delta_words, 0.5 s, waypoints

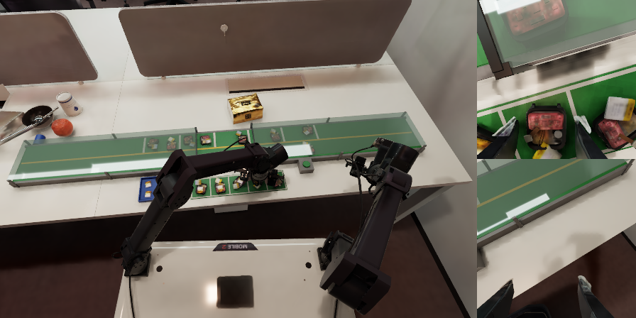R 422 699 404, 27 77 58, 91 0 -41, 57. L 81 848 455, 5 96 28, 98 0 -20, 55. Camera 866, 1 84 54, 100 -1 0

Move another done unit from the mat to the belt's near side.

R right 0 tipaway 0 open 1 L left 1 down 1 away 2 ccw 1 close 33
